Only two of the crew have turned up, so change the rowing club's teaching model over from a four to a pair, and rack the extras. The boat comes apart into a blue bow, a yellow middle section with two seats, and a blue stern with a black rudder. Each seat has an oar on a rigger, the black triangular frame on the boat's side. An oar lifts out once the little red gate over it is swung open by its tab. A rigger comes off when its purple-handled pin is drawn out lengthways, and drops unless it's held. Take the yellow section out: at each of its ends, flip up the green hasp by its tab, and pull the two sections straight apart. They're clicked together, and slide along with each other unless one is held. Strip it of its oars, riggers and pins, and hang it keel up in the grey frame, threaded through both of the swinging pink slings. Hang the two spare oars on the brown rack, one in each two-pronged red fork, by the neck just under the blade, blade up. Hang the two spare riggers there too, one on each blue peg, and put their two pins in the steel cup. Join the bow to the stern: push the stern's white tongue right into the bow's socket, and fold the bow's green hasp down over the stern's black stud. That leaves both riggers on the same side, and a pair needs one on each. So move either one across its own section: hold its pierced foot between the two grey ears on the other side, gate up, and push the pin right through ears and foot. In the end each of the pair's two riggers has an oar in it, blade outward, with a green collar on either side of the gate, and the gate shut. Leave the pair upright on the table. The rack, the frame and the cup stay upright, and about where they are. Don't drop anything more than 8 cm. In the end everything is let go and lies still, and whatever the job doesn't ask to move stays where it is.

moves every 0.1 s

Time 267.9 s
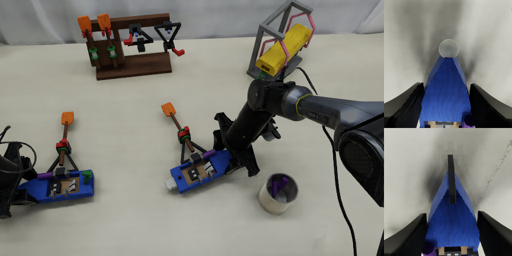C559 R519671330471594484540496408054 L413671311525597499483506598052

R464492496 L484491473504490500490
R458491495 L482491467504488500490
R453490494500501500490 L485495473504489500490
R453490494 L488498480505491501490
R454490495501502501490 L491501486505492501490
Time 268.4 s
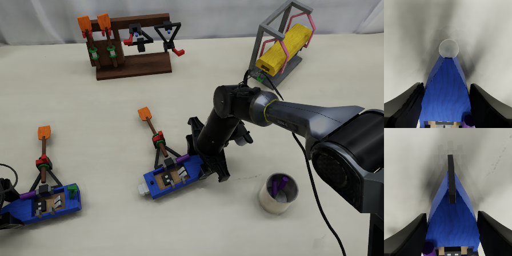C559 R505671327473595483539495408054 L408671300525597503472504596052

R454490494501503501490 L494503492504494501490
R454490494501503502490 L496505497503496500490
R453489495502503502490 L497506500503497500490
R454489495502503503490 L498503500502498500490
R457489496502504503490
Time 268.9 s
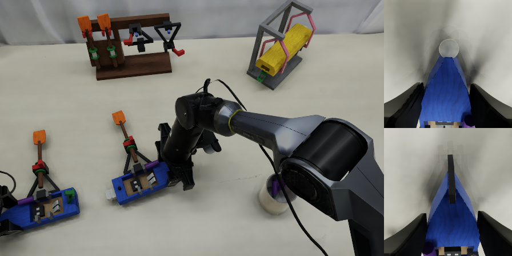C559 R486672323472595485536495407054 L406674298524597506468502595052

R463488497501504503490
R470488499501503503490
R476491501502502503490
R480493502502502503490
R482495502502502503490
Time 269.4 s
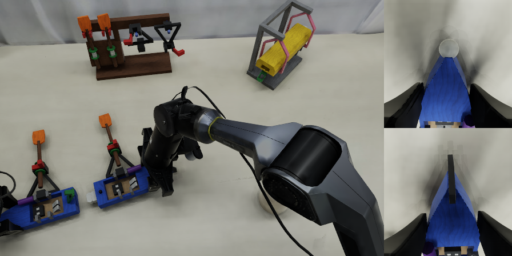C559 R477673320471595485533495406054 L406674298524597507468501595052

R484493503503502503490
R487493504503501504490
R489496505503501503490
R491498506503500503490
R491500505502501503490
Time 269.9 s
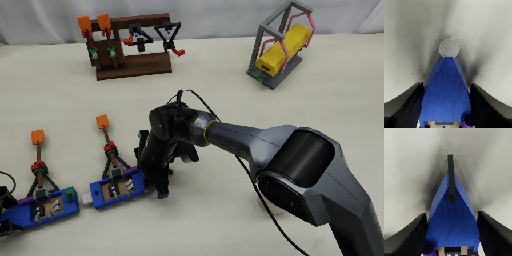C559 R475674320470594486532496405054 L406674298524597507467501594052

R492501505502500503490
R493499504
R493498504
R493498504
R494499504
R494498504
R494498504
R494499504
R494498504
R494498504
R494498504
R494498504
R494498504
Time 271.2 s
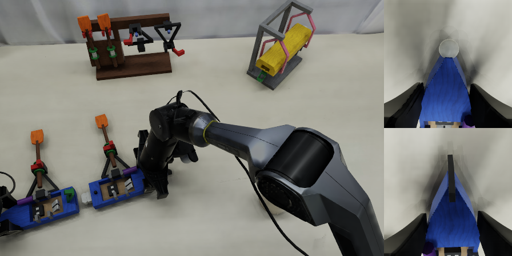C559 R474674320470594486532496405054 L406674298524597508467501594052

R494498503
R496499502
R497499502
R498498501
R498499501
R498499501
R498499501
R498499501
R498498501
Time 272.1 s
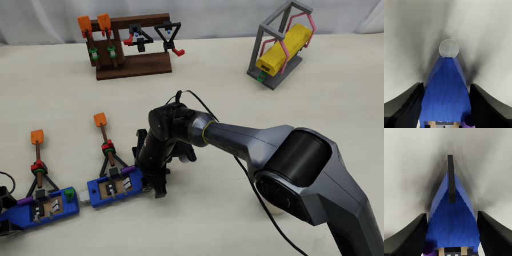C559 R473675321468594487532497405054 L406674298524597507467501594052

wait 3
R497499499 L503501501
R494499498 L506501502
R492499497 L508501503
R491499495 L510501503
R491499494 L511501503
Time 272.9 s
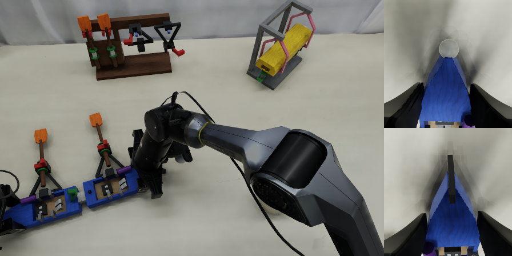C559 R470675320467594487532499405054 L408674299523597507468501595052

R490499494 L512502503
R489499494 L514502503
R489499493 L515502503
R491499493 L513502501
R492499493 L512502499
